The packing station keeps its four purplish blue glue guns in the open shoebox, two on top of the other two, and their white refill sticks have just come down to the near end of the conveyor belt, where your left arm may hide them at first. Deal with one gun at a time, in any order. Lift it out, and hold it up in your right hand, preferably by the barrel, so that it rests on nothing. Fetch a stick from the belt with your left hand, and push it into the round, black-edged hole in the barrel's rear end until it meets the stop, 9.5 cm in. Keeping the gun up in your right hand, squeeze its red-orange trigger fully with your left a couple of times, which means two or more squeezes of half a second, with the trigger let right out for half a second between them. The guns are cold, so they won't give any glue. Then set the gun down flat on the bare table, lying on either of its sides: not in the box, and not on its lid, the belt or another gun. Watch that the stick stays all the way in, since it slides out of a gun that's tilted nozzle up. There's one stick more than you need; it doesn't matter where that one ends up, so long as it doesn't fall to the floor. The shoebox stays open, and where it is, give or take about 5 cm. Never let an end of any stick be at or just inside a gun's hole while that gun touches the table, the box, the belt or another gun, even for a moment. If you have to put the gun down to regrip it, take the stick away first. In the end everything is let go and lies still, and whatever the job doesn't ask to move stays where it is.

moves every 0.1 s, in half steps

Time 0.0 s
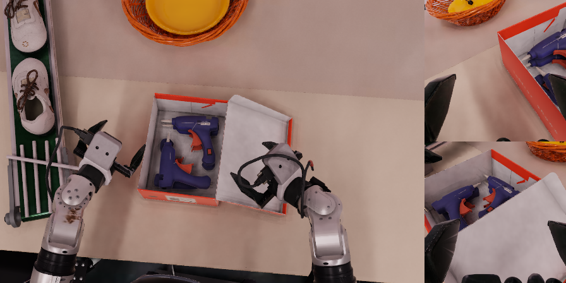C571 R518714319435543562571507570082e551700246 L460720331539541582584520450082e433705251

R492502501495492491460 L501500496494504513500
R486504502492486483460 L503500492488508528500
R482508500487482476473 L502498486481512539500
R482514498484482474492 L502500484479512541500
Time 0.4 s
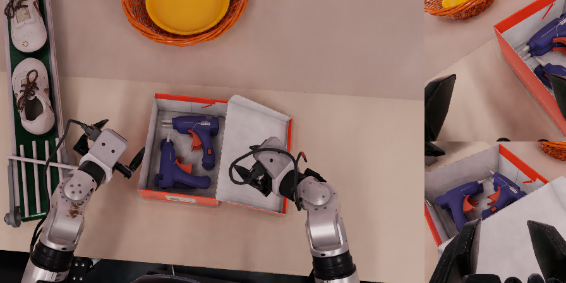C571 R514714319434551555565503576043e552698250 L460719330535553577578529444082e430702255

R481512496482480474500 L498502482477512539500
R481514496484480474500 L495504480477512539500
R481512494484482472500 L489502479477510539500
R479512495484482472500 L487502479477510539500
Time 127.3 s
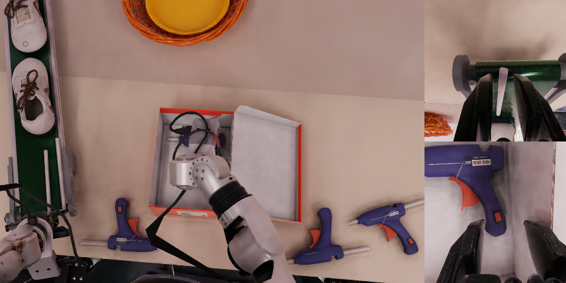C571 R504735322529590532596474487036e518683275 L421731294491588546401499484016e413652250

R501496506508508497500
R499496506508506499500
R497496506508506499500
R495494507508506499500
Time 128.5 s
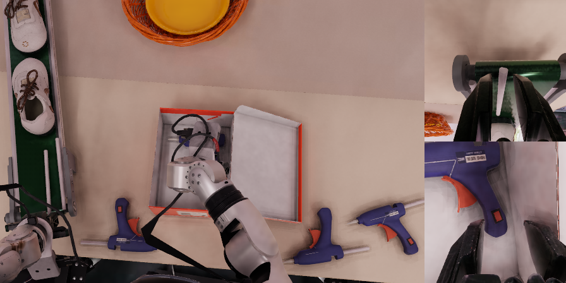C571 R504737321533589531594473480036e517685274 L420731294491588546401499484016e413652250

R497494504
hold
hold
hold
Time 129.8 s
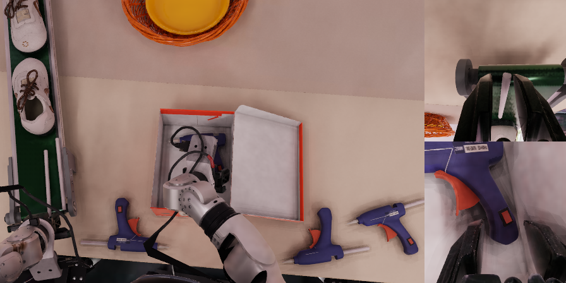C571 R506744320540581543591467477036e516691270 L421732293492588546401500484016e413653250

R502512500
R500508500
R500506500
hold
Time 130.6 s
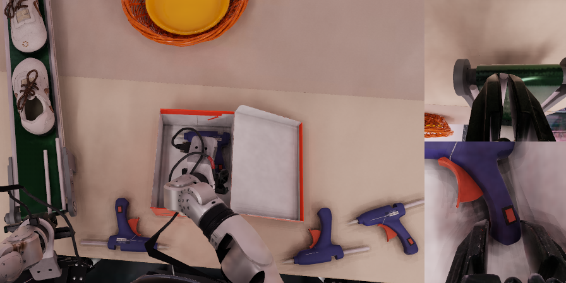C571 R506745320540580544591466477028e515691269 L421732294491588546401499484006e413653250

R498500500500498500473 L502500500500500498495
R498484500 L500476500
R496468501 L500450500
R489446508506490511490 L504450501494494489495
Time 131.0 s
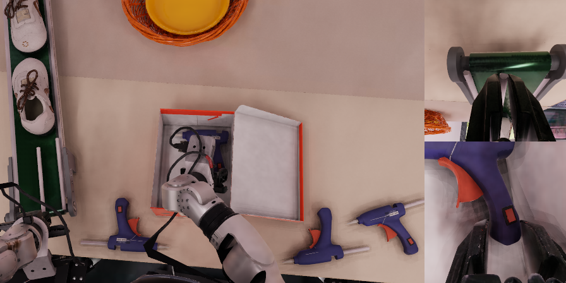C571 R505742320541580545591465478028e517691270 L419727294490588546402498482006e414649249

R488436514509480521490 L516468502491492475495
R484426518514472526490 L519480504488488469495
R476424517514468528490 L511476509488486471495
R476424517514468530490 L518474514488486469495
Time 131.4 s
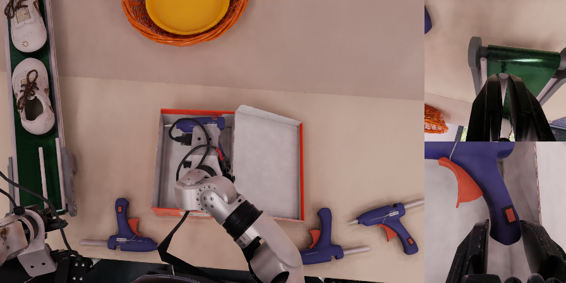C571 R505730324524580556597478490028e528691270 L422724294502592539404513476006e415647247

R480424517512468531490 L520472517488486469495
R483440510518468516490 L525470523488486469495
R485456506526470499490 L531470524488486467495
R486466504532472486490 L534468528488486469495
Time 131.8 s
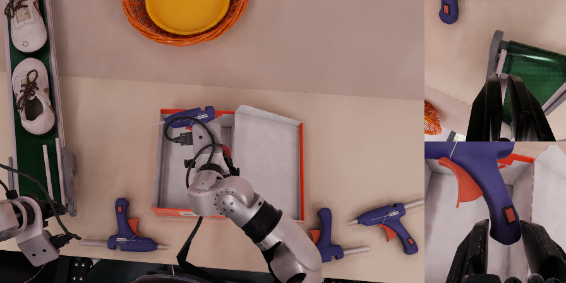C571 R503722325508574567598484507028e535690270 L426720296516594531410526466006e415649249

R493470505536474479490 L536464532488486469495
R495470507536476479490 L541462535490486469495
R495470507536476479490 L541458537490484469495
R495470507536476479490 L545456538490484469495
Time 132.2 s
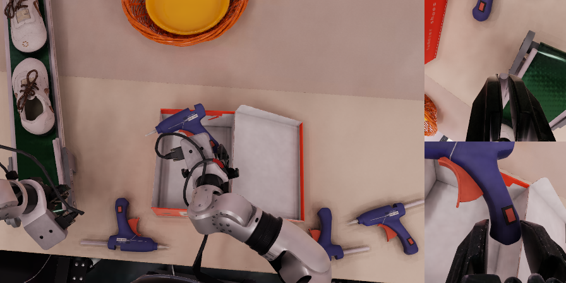C571 R501718325506560580594470516028e538691268 L432717300527593526417536457006e414653252

R495470507536476479490 L550454540490486467495
R493470507536476479490 L549444536490486467495
R491470507536476481490 L548436530490484469496
R493468507536476481490 L550428524488484469495
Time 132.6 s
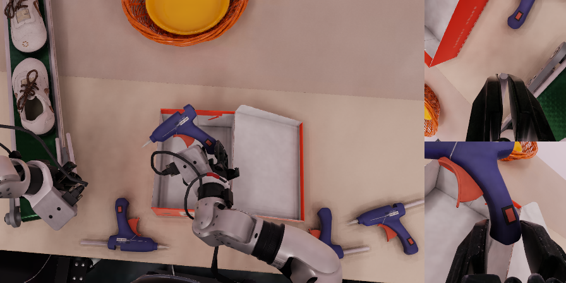C571 R500715326498541591584451524028e542690267 L440709305541589520429545446006e414658257

R493466505538476481490 L553426521488484469495
R492464503538476481490 L555424521488486467496
R490462501538474481490 L553422519488484467496
R492460499538474479490 L557420517488486467496
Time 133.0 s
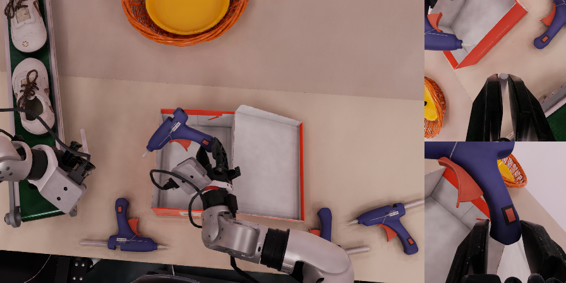C571 R499711326488523596572436525028e545688267 L449699308553583516442549435006e414659259

R492462497538474479490 L554418515488484467496
R491462495536474481490 L558418511488486467495
R491462495536474481490 L556416509488486469496
R493460493538474481490 L557416505486486470496
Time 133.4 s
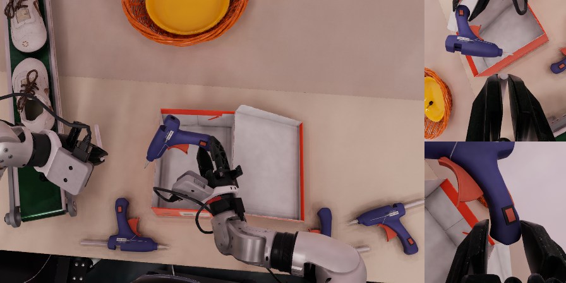C571 R498706324474507596559422522028e549685266 L457687310564575515457551425006e415658261

R493462493538474481490e519488491 L555416503486486470496
R495462493538474481490 L552414497486486470496
R495460493538476481490 L550410493486488470496
R497472496524484487490 L533436492491492479496
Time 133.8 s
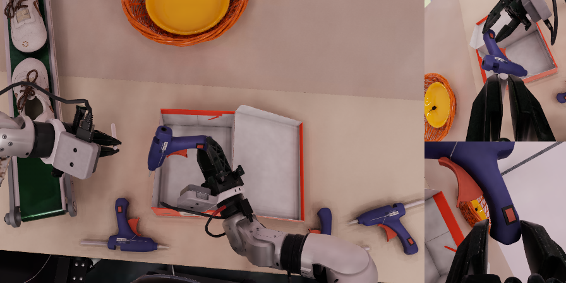C571 R496702322459493591546412514028e552682266 L465674310574566514472549417006e416657263

R497472496524484487490 L531436488491492479496
R499470496528482484490 L532428482491490477495
R504472497525486489490 L528434486493492481496
R501474496525484489490 L528438484491492481495
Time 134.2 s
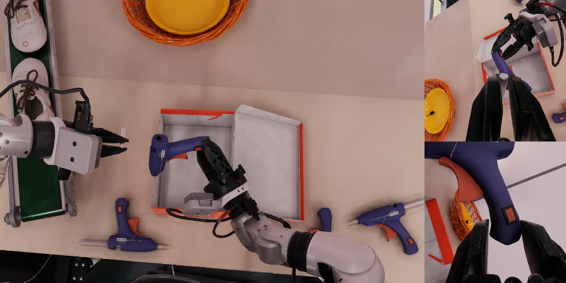C571 R496699321449486585537408507028e554680266 L469667308578561515481546413006e417655263

R501470494526484486490 L528436484491490479495
R504472497525486489490 L524444485493492481495
R503474496525486489490 L522450485491492481495
R503474496525486489490 L521452487492492483495
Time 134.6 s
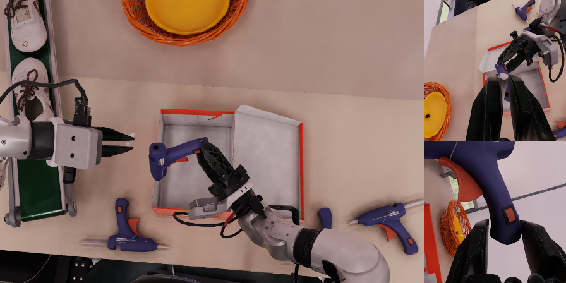C571 R495696319439480576529404499028e555677266 L473659305583554516491540409006e417653262

R504472497524486487490 L522450485494492483495
R503470496528484484490 L520456485491488479495
R503466494532480482490 L522458485487486476495
R505468493530482484490 L516466486487486478495
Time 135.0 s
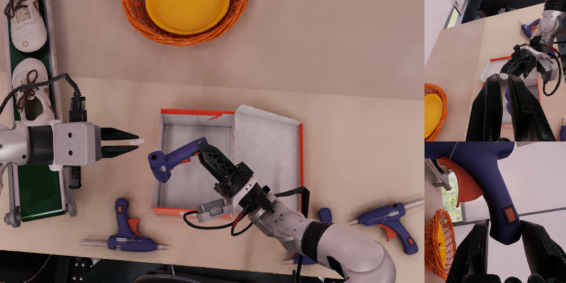C571 R494693317428477565519403487028e556673266 L476653304587546520504533406006e417652261

R505472493526484486490 L515478488489490481495
R505476495523486489490 L511484491494490483495
R508478499519490491490 L509486493496494486495
R508484503512496496490 L507486493499498490495
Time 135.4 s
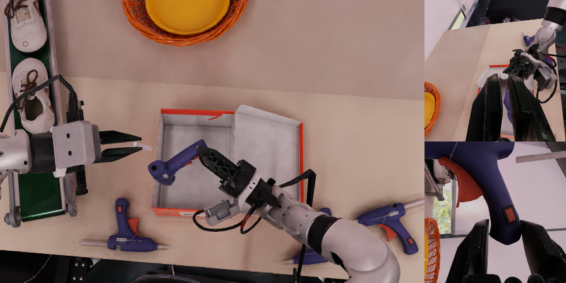C571 R494691315420476555514403478028e556671267 L477652303589541523512527404006e416652259

R509486507508502501490 L505486495501502494495
R509486509506504503490 L503488496
R509486511504504503490 L504488497
R507488509 L504486497
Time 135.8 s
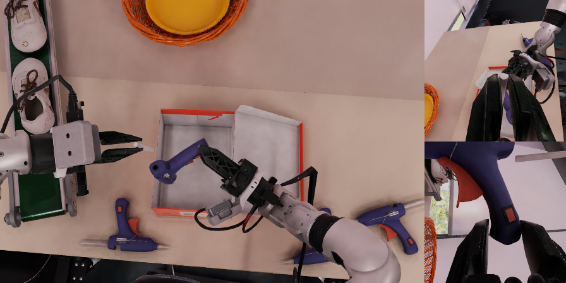C571 R495690315420475554514404476028e556671267 L478652303589540522512526404006e416652259

R505492505 L504488497
R502496502 L502492498
L500496500
hold
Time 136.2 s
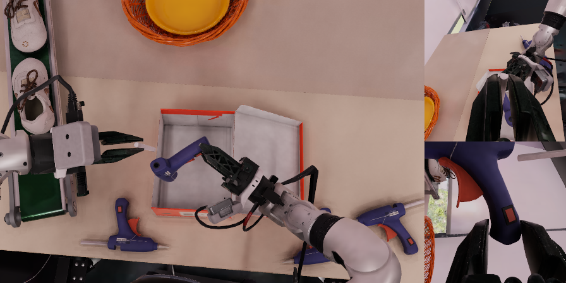C571 R495689316420474554515404475028e556670266 L478651302590539522512527404006e416652258

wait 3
L496508486506498497495
L490516473509498493495
L493520459511502489495
L500514458512506486495
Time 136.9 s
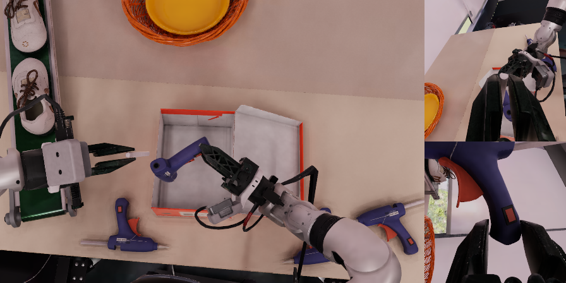C571 R495689316420474554515404475028e556670266 L475653299590535527516532406006e414649248

L504510467509506489495
L505510479503504492495
L505514489
L501516496
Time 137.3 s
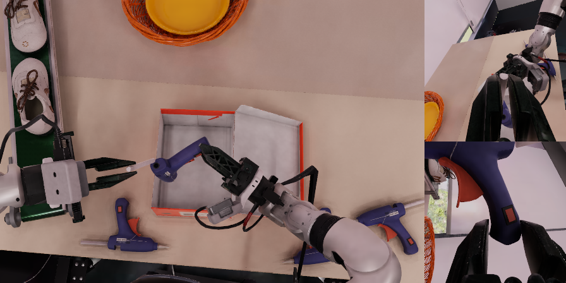C571 R495689316420474554515404475028e556670266 L476655295592530526515535408006e415646243

L502516498
L500516500
L500516500
L500514498
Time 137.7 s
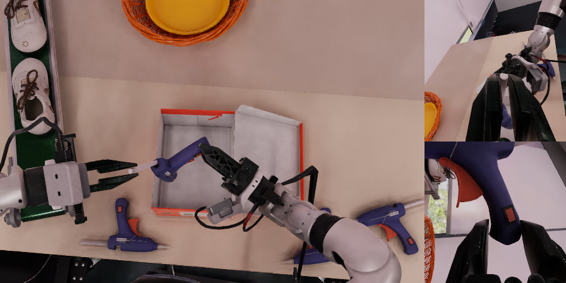C571 R495689316420474554515404475028e556670266 L476656295592529526515534407006e415647242

L499512496
L499510492e496510497
L501510492e495510495
L501516494494498503495
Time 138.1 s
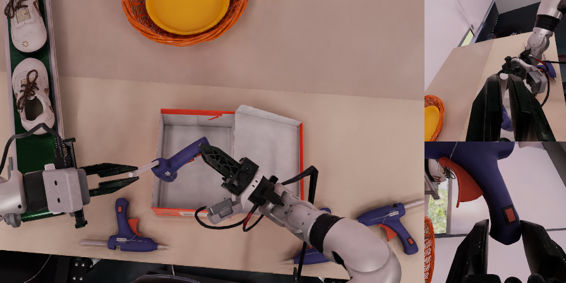C571 R495689316420474554515404475028e556670266 L477655294593528526514537408006e414648241

L500524498490498503495
L500516498
L502516500
L500514500
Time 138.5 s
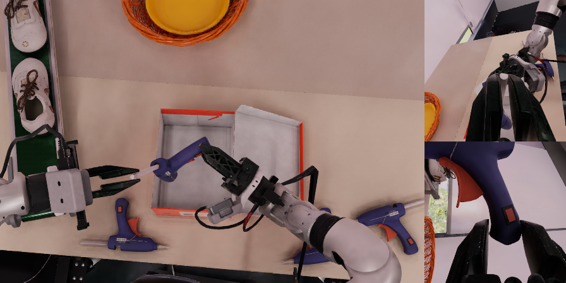C571 R495689316420474554515404475028e556671266 L477657293592529526515535408006e414647241

L500512500
L500512498
L500512498
L500512498
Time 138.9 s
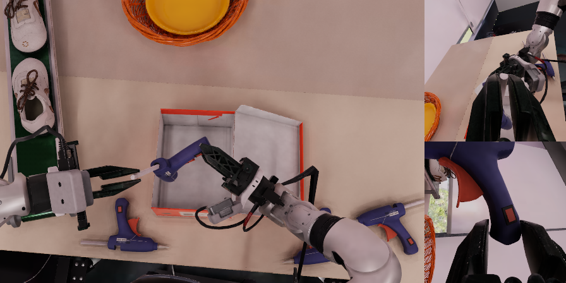C571 R495689316420474555514404476028e556671266 L477657293592529526515535408006e414647241

L498510500
L500508498
R498496500 L500508500
R500496500 L500506500
R498496500 L500506500
R498496500 L500504500
R500496500
R500496500
R500496500 L498492498
R500496500 L496482499
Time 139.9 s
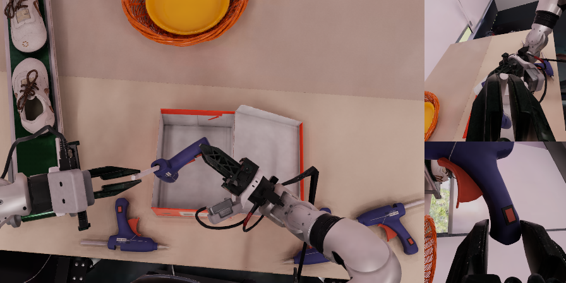C571 R495690316420475555514404476028e556671266 L477658293592530525514534407006e414647241

R500496502 L494470499
L494460501
L495464509
R500506502 L496468517505500495496
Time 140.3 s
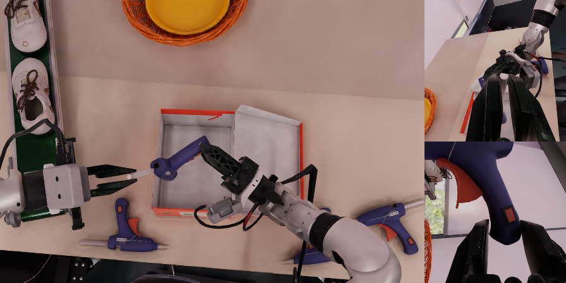C571 R495688316420472554516405474028e556670267 L476655293591533524514530406006e414648242

R500510502 L497472521507500495496
R500510500 L495474521509498495496
R500508500 L495476521510498497496
R500506500 L497476521510498497496
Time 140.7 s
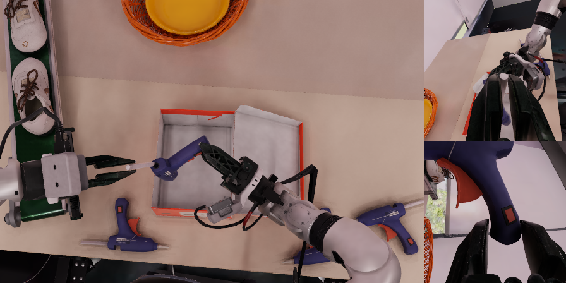C571 R495688316420473554515404475028e556670267 L475654296592533523513530405006e414648246

R502504500 L496476519510498497496
R502504500 L497476510510498497496
L499478506509498495495
L500478502509498495495
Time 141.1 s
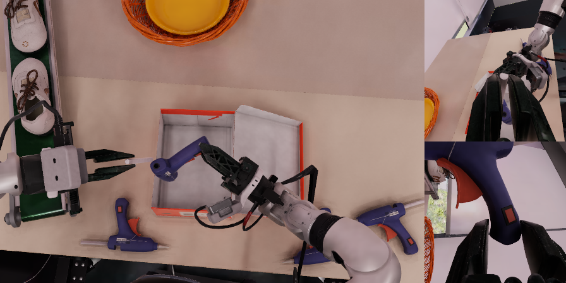C571 R495689316420474554515404475028e556670267 L475654298591533524514530406006e414649247

L500478502509498495495
L500480502509498495495
L502482502508500497495
L500486500506500497495
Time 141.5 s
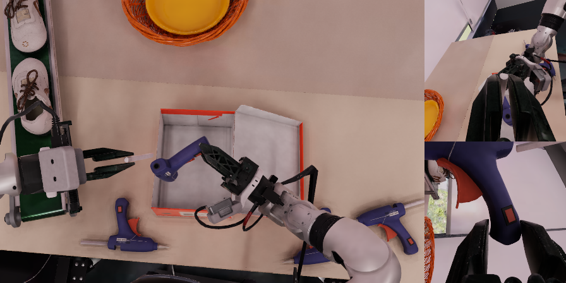C571 R495689316420474554515404475028e556670267 L475652298592531525515533407006e414649247

L500492500
hold
hold
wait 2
L499512490
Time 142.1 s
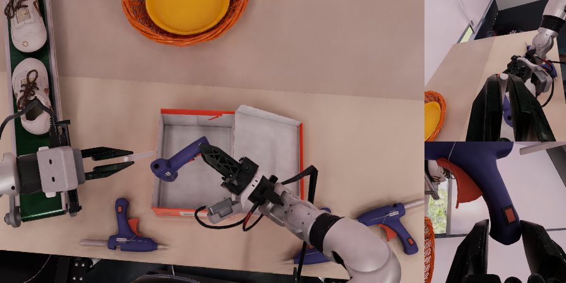C571 R495689316420474554515404475028e556670267 L475652298592530526515534407006e414649246

L500522484500500498495
L501528480
L506524485
L505518489
